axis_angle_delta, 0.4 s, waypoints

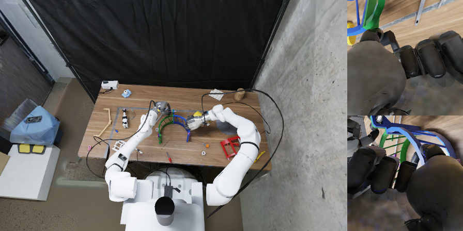R 559 -94 128, 66 41 -62, 48 -87 -7, 6, tips -65 -155 226, -65 -168 226, -31 -138 134, -12 -143 127, 7 -146 125. L 641 50 152, 7 -35 -93, 99 17 1, 19, tips -50 156 218, -50 185 219, -18 147 127, 0 153 117, 17 159 112. Camera -125 -11 1378, 51 2 -86, 5 -100 1

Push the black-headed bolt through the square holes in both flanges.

right position: 0.0 0.0 0.0; rotation: -0.40 0.89 -0.20 0.1; gripper: 0.0; thumb: 0.0 0.0 0.0; index: 0.0 0.1 0.0; little: 0.0 0.0 0.0
left position: 0.1 -1.0 0.0; gripper: 0.0; thumb: 0.0 0.0 0.0; index: 0.0 0.0 0.0; ring: 0.0 0.0 0.0
